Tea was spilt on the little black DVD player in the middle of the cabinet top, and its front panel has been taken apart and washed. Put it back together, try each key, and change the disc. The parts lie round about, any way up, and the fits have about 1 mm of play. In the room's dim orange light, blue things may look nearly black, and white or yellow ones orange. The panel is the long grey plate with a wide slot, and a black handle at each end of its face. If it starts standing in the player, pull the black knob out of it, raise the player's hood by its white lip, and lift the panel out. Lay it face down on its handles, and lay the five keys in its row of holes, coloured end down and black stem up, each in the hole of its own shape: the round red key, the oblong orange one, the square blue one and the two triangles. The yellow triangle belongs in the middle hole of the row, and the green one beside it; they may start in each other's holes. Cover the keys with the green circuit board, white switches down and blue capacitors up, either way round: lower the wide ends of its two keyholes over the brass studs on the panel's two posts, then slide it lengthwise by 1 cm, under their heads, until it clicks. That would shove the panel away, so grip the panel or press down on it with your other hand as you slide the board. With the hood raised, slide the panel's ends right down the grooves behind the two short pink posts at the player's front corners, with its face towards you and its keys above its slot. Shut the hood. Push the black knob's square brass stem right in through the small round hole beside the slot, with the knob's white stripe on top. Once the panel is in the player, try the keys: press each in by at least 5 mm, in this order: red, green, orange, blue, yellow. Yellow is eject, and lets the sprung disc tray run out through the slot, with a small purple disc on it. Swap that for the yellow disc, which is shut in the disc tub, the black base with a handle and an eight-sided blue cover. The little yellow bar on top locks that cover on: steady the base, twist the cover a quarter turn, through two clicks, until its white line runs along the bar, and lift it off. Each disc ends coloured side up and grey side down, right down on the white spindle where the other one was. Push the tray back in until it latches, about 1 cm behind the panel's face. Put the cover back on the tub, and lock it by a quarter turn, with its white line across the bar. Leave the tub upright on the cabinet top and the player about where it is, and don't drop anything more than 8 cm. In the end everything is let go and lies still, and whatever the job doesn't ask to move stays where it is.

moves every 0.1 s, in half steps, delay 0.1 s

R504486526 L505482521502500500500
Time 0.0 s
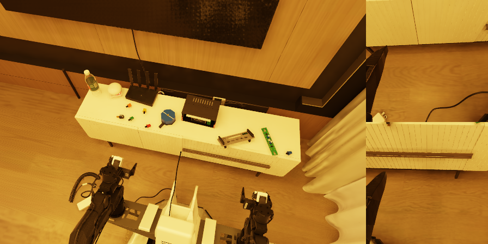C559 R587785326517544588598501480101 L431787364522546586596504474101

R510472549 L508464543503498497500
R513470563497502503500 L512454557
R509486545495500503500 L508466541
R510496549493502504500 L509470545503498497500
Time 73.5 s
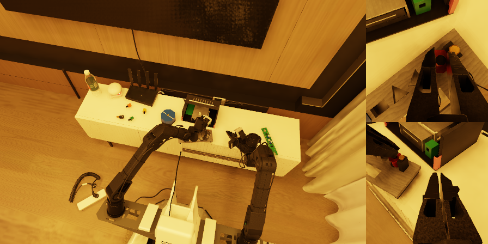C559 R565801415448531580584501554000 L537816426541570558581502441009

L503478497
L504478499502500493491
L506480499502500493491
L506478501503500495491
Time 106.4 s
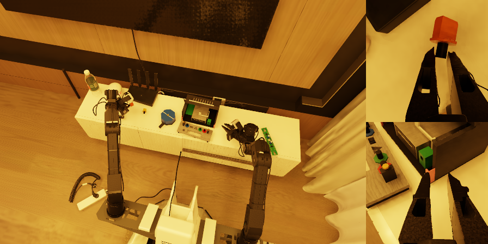C559 R563808429439532573577502564015 L415818468530577557557533425010

L540490468508514515491
L546486468510516514491
L549490464513520521491
L536494469507512513491
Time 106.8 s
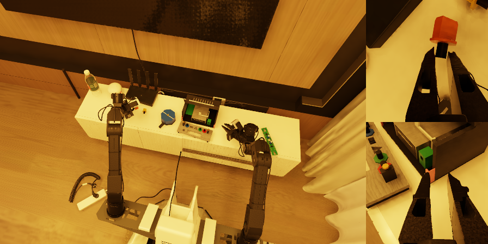C559 R563808429439532573577502564015 L423817462526576559543545422010

L546492468507514513491
L547490466511518522491
L536492471508514515491
L547490472510516514491
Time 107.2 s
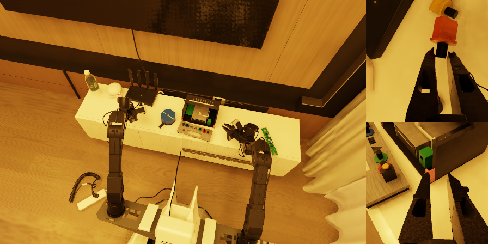C559 R563808429439532573577502564015 L432815456524576561528554421010

L550490469512518524491
L564490460510522526491
L575488461512524524491
L569490463512524526491
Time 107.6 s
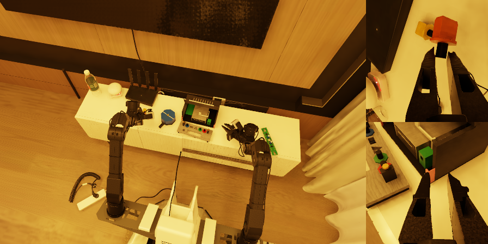C559 R563808429439532573577502564015 L441814450518575564508563423010

L570492465510524526491
L570492467510522526491
L571492471510522526491
L573496470509524527491
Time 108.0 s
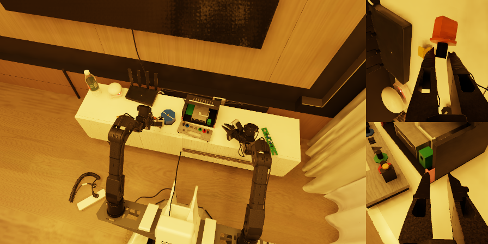C559 R563808429439532573577502564015 L454813444513573567483568429010

L573498472509524527491
L574496474509522527491
L574498474507522527491
L577496477507522529491
